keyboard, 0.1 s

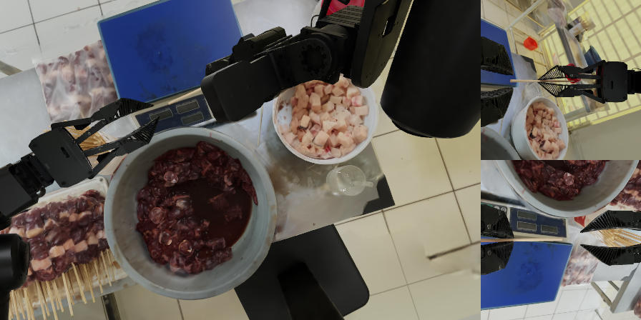R -57 447 165, -61 78 12, -38 -42 82, 3. L -157 429 108, 76 36 54, 38 42 -82, 18. Camera 735, -2 100 7, 100 2 0

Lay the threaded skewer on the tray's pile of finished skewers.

R> x3 L> d7 f3 w5 x1
